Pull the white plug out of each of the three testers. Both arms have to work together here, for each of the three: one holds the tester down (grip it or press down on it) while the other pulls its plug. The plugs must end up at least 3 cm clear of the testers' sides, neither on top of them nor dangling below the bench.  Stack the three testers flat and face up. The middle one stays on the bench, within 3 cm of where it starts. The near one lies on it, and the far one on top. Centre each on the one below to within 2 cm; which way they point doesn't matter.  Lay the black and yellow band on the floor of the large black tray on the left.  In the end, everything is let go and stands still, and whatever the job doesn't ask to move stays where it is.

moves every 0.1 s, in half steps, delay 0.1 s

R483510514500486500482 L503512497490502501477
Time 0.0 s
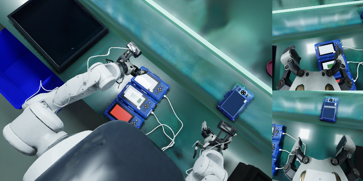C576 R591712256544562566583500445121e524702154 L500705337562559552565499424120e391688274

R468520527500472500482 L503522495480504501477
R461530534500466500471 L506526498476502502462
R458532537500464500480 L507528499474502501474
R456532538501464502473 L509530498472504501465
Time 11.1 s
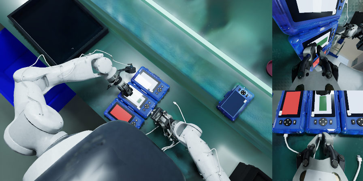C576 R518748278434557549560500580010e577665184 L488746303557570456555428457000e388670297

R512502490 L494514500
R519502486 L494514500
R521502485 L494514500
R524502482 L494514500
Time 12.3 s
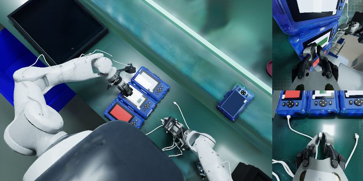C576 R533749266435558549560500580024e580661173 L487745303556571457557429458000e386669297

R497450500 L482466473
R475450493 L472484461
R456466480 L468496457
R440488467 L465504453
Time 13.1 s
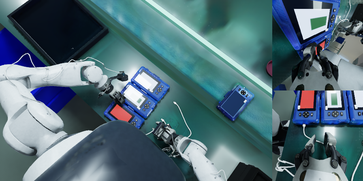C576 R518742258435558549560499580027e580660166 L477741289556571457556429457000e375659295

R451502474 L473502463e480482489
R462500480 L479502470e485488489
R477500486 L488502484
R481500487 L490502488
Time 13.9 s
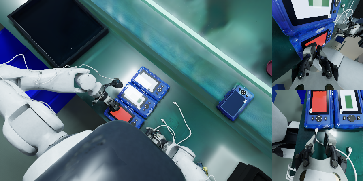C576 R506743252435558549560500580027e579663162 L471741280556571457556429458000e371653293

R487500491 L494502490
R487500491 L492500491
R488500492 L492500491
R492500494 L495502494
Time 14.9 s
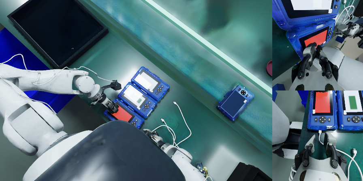C576 R503744250435557549560500580027e578665162 L469742278556571457556429457000e370652293

R485518510 L502516499
R485520510 L503514500
R487518509 L503512503
R488518508 L503510503
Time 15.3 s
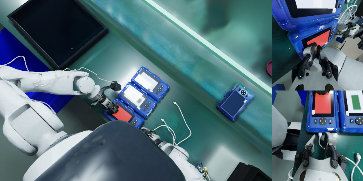C576 R500748252435558549560500580027e577667165 L469745278556571457556429457000e370654292

R494510505500502500473 L503510500
R497502503500502500473 L503510500
R500500500500500500484 L501510502
R500500500500500500490 L498512501
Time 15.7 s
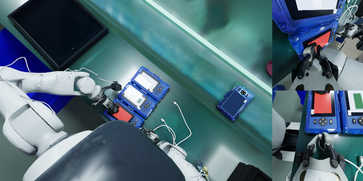C576 R499749253435558550561500579010e576668166 L470746278557570456555428457000e371656292

R500500500501500502490 L496514501
R500500500501500502490 L494516502
R506500495 L491516502
R512500490 L491514502
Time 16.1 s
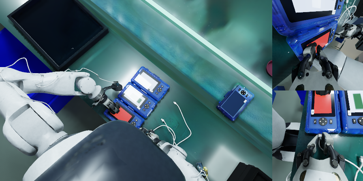C576 R499749253435557550561500579010e576668165 L470746277558569456554428458000e371656292

R517500486 L490514504
R518500487 L490514504
R522500483 L490514504
R528500481 L490514504
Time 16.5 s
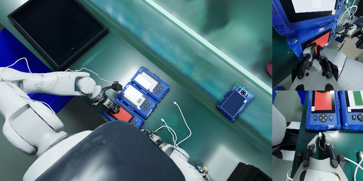C576 R503749250435557550561500579010e577666162 L470746277558569456554428457000e371656292

R539500472 L490514504
R547500465 L490514504
R548502467 L490514504
R543502471 L490514504
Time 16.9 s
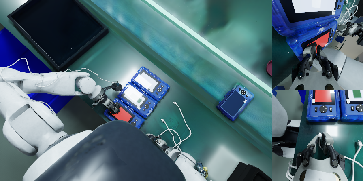C576 R511749244435557550561500580010e578663157 L470746277558569456554428457000e371656292

R527500482499500498519 L490510504
R513500494499500498519 L490504504
R503476500491510505515e496494480 L490496504
R501456502481520511500e498486470 L491490502
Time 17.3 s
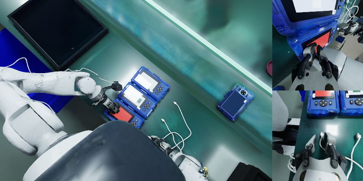C576 R514748241435558549562502579026e578660154 L470746278557570456555428457000e371656292

R492456509479524515500 L496482501
R487472516478524514500 L498476501
R489486515476524515496 L492480507
R489490512476524515500 L488486510
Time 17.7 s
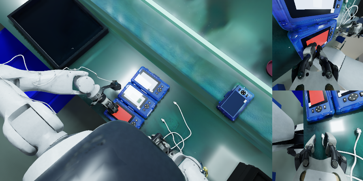C576 R513742242438560550573521565027e578659151 L468743278556571457556429457000e370652293

R492496512476524515494 L485492513
R489496512476524515500 L485496513
R489498512476524515494 L483500514
R486498512476524515500 L482502516
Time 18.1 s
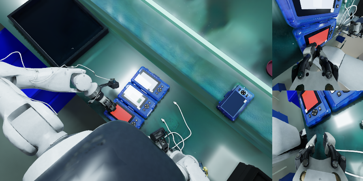C576 R511742244440563550580543542020e578660153 L465741280556570456556429457000e369647295

R488500513476524515495 L482504516
R488498513476524515500 L482504516
R489500515476526515495 L483504514
R486500515476524515500e491522508 L485504516
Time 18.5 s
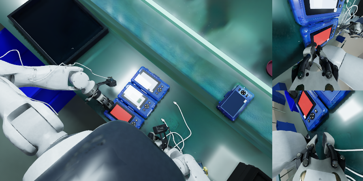C576 R509743247443566549580557517014e577663155 L461742283556571457556429457000e369645295

R485500513476524515495e490524506 L485506516
R487500516476526518500 L482506516
R486502515475526517500 L481504514
R490504516476526515500 L483504514
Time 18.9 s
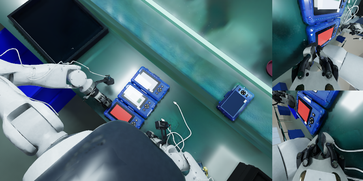C576 R506743249443568546573567491009e576667157 L458743286556570457556429457000e369643296

R489502515478522514500 L485504513
R493502514482520510500 L486504512
R495500512487516509500 L488504510
R495502510487516509491 L489502509
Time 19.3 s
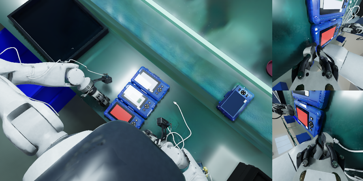C576 R504744250444570544566570473009e575669159 L456743288556571457556429457000e369642296

R496502511485516510491 L489502509
R495502512485516510500 L489502509
R499502511491512505500 L492502507
R501500507 L495500504
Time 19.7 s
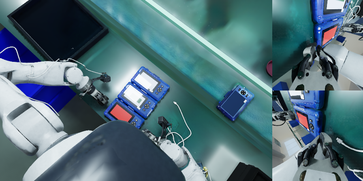C576 R502744252443571542556571458000e574671160 L454744289556571457556429457000e369641296

R504500505
R504498505
R504498505
R504500505
hold
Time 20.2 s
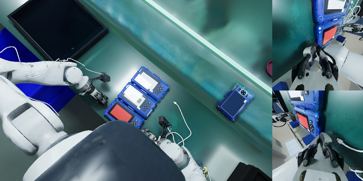C576 R502744252444571543556571457000e573672160 L453744290556571457556429457000e369641296

hold
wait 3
R494518505 L506520495
R488538510 L513540491
R481538509 L518536487
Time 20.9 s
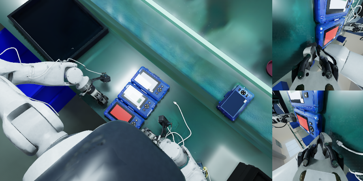C576 R502747254444570544556571458000e573673162 L454748289556571457556429457000e369645295

R481530506 L521524490
R485514505 L516512491
R490506504 L515504493
R490502504 L512500495
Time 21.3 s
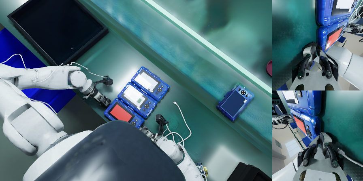C576 R500751256444571543556571457000e571676165 L456751287556571457557429458000e369651293

R487500503 L513498494
R485500505 L513498491
R481498506 L516496488
R478494506 L519494486
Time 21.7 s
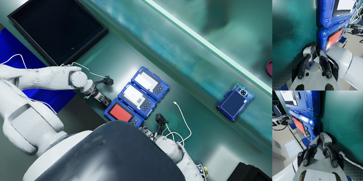C576 R500752256446572543557569456000e571677166 L457752287555572458558431457000e369651293

R475492508 L522494483
R473482502 L519484479498502494500
R469472498502496506500 L515474474498502494500
R468450496502496506500 L513452473496502493500
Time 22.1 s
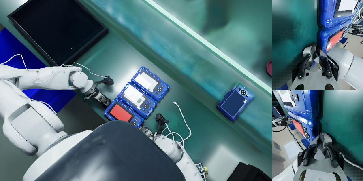C576 R499752256447573543557568455000e571677166 L456752287554574458559432456000e369649294

R472432498504496505500 L517436477496500493500
R476424505505496506500 L521432482496502493500
R476428505505496506500e502496490 L520434480496502493500
R476448505505496506500e498502494 L518456481496502493500
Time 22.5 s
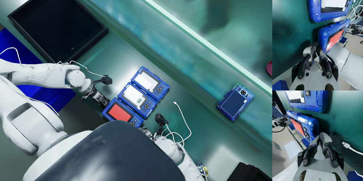C576 R499743255447574542558567454000e572675164 L456742286554573459559432456000e369641296

R474468504507496508500 L517476480496502493500
R474480501504494507500 L519484479496502493500
R476480502505494506500 L520482480496502493500
R474480504505496506500 L521482482496502493500
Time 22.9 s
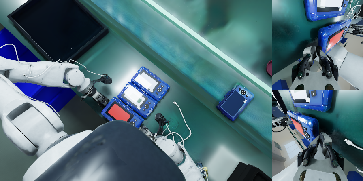C576 R499741255447573542558568455000e572675163 L456741286554574459559432456000e369637297

R474482504505496506500 L521484482496502493500
R476480502504496507500 L521484482496502493500
R476480502504496507500 L521484482496502493500
R476480502505496506500 L521484482496502493500
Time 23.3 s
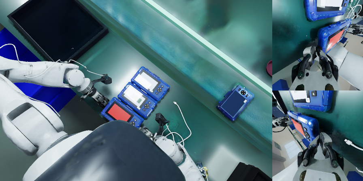C576 R499741255447573542557568454000e572675163 L455741286553574459559432456000e369637298

R476480502505496506500 L522484483496502493500
R477480504504496505500 L522484483495500491500
R477480504504496505500 L522484483495500491500
R476480505505496506500 L522484483496500493500
